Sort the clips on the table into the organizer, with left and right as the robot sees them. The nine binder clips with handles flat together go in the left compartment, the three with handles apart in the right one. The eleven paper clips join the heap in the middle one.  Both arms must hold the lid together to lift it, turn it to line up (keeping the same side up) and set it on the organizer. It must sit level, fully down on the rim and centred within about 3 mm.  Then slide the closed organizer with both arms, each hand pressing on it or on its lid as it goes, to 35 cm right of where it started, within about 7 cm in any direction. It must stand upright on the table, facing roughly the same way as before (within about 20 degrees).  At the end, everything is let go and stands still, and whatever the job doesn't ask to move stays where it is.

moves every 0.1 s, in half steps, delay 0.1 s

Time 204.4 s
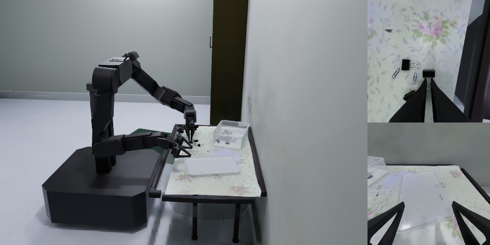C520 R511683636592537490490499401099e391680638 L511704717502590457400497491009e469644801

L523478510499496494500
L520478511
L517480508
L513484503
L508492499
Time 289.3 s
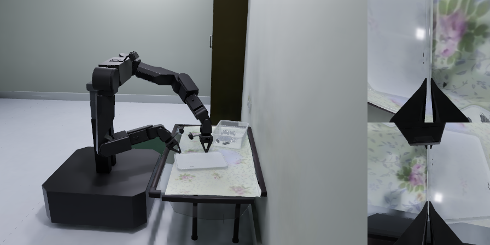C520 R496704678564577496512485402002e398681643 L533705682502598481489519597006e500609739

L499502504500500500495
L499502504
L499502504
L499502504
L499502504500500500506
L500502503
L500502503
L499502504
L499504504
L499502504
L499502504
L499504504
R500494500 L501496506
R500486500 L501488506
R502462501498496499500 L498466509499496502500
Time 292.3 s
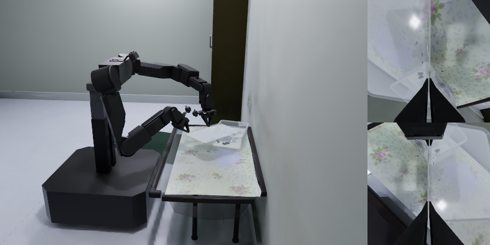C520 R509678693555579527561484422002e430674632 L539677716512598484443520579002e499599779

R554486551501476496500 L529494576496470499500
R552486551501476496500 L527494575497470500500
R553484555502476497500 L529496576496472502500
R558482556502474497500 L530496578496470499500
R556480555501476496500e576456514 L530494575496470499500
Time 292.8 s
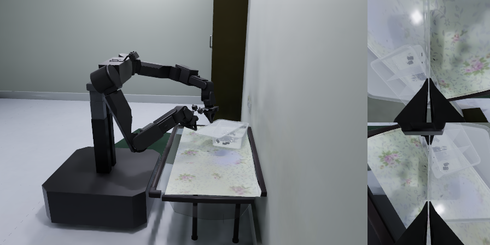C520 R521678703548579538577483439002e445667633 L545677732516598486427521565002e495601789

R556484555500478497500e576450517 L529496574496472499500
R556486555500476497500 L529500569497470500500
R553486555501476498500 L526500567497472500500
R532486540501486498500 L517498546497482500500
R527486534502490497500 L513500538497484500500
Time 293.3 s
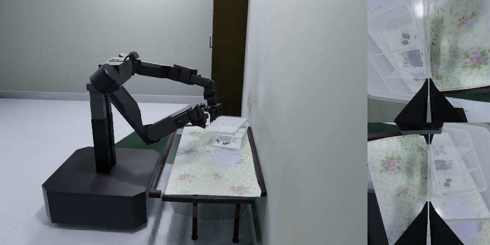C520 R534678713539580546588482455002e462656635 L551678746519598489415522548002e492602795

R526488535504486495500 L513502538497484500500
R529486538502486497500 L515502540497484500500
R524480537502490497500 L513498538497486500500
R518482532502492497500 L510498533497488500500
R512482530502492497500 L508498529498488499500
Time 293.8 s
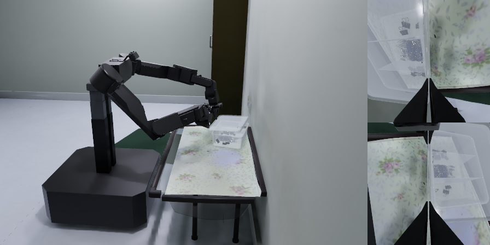C520 R540680716535580549591483463002e469650638 L554679751520598490411522540002e492603796

R513482528502492497500 L507500526498490499500
R512482530502492497500e524472511 L509500527497490500500e494492511
R514482531501492496500 L508500529497490500500
R512482530501490493500 L508498529500490500500
R509478527504494495500 L507494523501492498500
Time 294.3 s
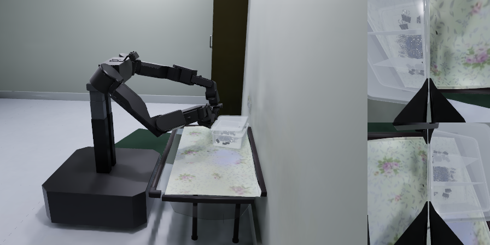C520 R543681718532580550593483467002e473645639 L555681754520597489409522535002e491603797

R503478525504496495500 L505492519
R500476526504496495500 L505492517
R500474526504496495500 L505490517
R500474526504496495500 L505492517
R501476524504496495500 L505492517
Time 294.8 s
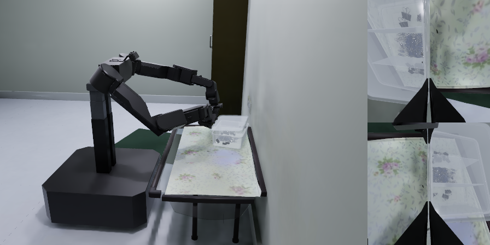C520 R543681719531580551593484468002e474644640 L555681755520598490408522534002e491603797

R501476521504496495500 L504492514
R502482514 L504494508
R501488508 L503496502
R501494506
R499494504
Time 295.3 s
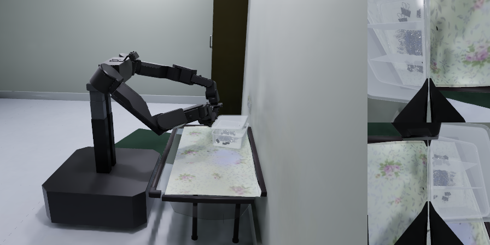C520 R543680721532580552594483469002e474643641 L555681757520597491408522532002e491603798

R499494504
R499494504
R499496504
R499496504
R500496503
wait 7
R499504502 L500502497
R499508502 L500508497499502502500
R497518500500502503500 L498516496499502504500
R496528499499502507500 L498526493
R495536493499502507500 L497530495503502505500
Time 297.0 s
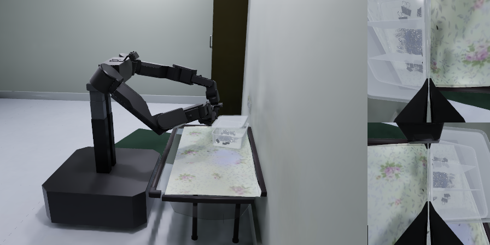C520 R543679722532578553594482470002e474643641 L556681758519598489407522531002e491603798

R494542488498504509500 L494534488505504507500
R492540481498504509500 L493530479505504504500
R491536475499502507500 L490524477
R494532469e494504475 L488520470
R494532462498504503500 L487522464
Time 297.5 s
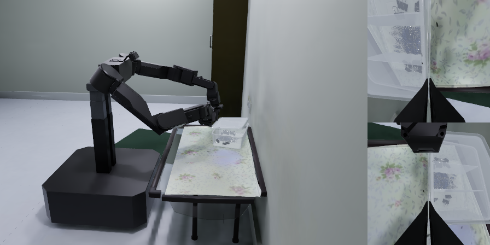C520 R544680723531578555594484469002e474643642 L556684758518598492407520532002e492603795

R496536453496504502500 L488522460500504500500
R498534455497504500500 L491518460
R500534462 L493518467
R501536463495502503500 L496520469
R507534465493502505514 L501518470500504503514
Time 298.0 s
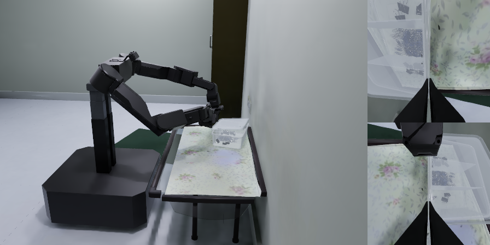C520 R544681719533576556593483469002e474643639 L557685755519598494407521532002e493604793

R509532466494504508500 L503516467
R512530466495506509500 L505512471501504506500
R516522467498504509495 L505510484504502508495
R514522473498504509500 L510508487505500507500
R514522473497506510500 L510508487505502504500
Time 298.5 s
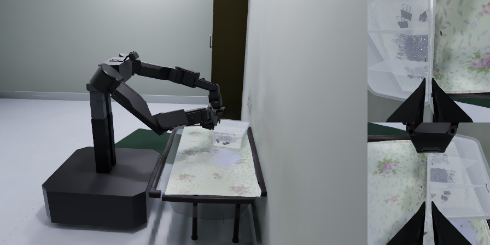C520 R546683717530577556594485470010e475641638 L558686751515599492407517532011e495604788

R508518481498504509505 L507506488505502504505
R505514484498504509505 L501504488505502504505
R498502486499504507500 L496490489
R494488488499504504500 L492476491
R495484491 L493470487
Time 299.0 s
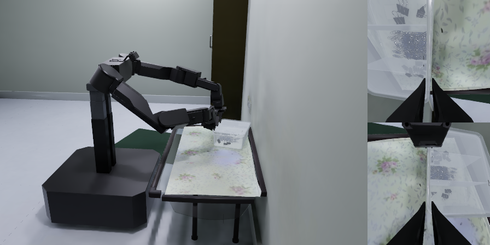C520 R547683715527579555595489469012e477639639 L559685752513599496406513532013e497603784

R495484491e498498483 L497470490
R498502483e498498483 L498482499
R501514473494502501500 L498494496
R503520467495504503500 L498498493
R503522467495506503500 L499498492
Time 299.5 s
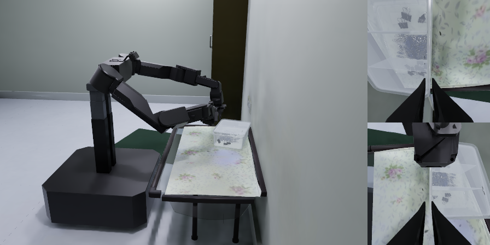C520 R546677719527577558595490470012e477639638 L559681751513599496407514533013e497601786

R506522467495506503500 L498498493
R504522470495504503500 L498498493
R503520474495504503500 L499500494
R500512487
R499508494
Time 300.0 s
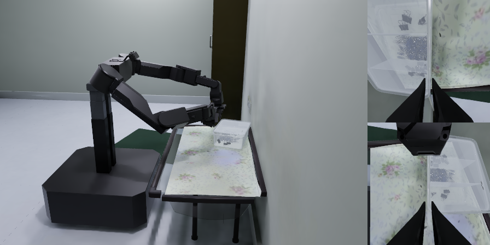C520 R546678715528578556594489468012e476639637 L558680750513599495407514534013e497601786

R499508494
R499506494
R501506496
R500504497
hold
hold
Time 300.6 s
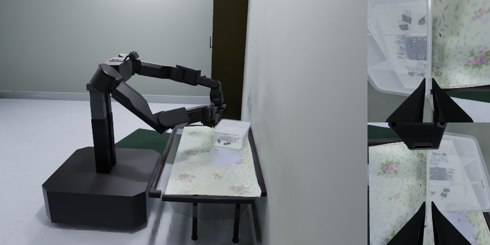C520 R546679715527579555594490468012e476639637 L558680750513599495407514534013e497601786

hold
R503504510497500495517 L501506511495500496517
R502508517493502489517 L505512519494500495517
R497506523493500489509 L501518534495500496509
R491500534496496492500 L500518533
R488500531498496496500 L491520524502500501500
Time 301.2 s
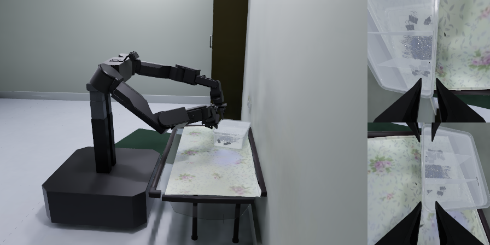C520 R549681713534580549592483465028e477639637 L561680751517598489408520533029e496601788

R487500533501494498500 L491520511
R488502531504494498500 L490524510
R489502530 L489524511
R489502527 L487526510
R489506527 L487530510
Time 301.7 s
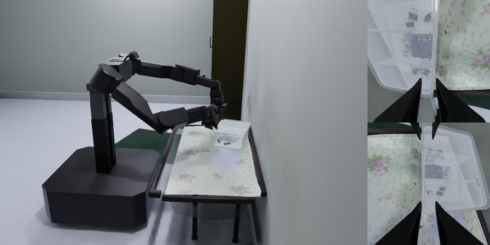C520 R549681714535580549592481466028e476639637 L562680752518598488408521533029e495601789

R488512528 L487536510
R487516526 L485536509
R489512524502496501495 L485530509503498502495
R490506523502498501495 L488524509503498502495
R490502523502498501492 L488520503499500504492
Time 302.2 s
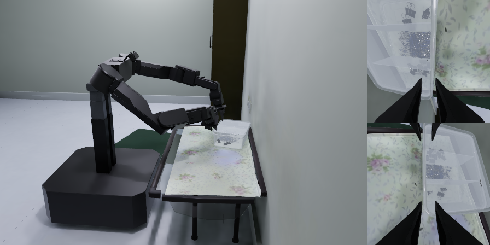C520 R549683714535580550592481466025e476639638 L561683753519598490408521533026e495602789

R490500525502496501492e504498511 L489518504500500503492
R490500525502496501492e504496511 L490516503502500504492
R493498522502496501493 L489516504502500504492
R492498519502498501493 L493512502500500503494
R496498512502498501495 L495510503499500502495
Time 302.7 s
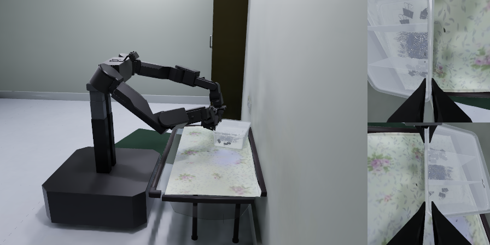C520 R548684716534580549592481467010e477639638 L560684753518598489408520533010e495603789

R498498506503498500495 L499504502502500501495
R501500498500500500495 L499502502502500501495
hold
L501502506
L500502503
R498502499500500500506 L500502503501500498506
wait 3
R500498497 L498500499
R501496496 L497500498499500502500
R498492496497500500500 L497498495
R498492493 L495496493497500500500
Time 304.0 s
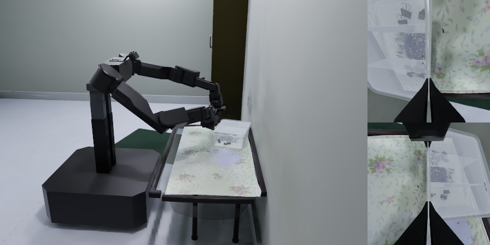C520 R547683718534580550593481467002e477639639 L560685753517598489408520533002e495603789

R499494489 L495496491
R497494485 L496498489
R496492482 L494498488
R498494480 L494500488
R498498483 L496502489
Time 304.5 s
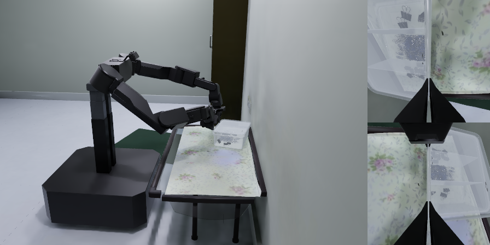C520 R546683716533581549593481468002e476639638 L559685752517598489408520533002e495604789

R498500483 L496502489
R500502484504500498500 L496502489500500500500
R500504484 L496504489
R501508483 L499504489500500500500
R501508486503502500500 L499504492
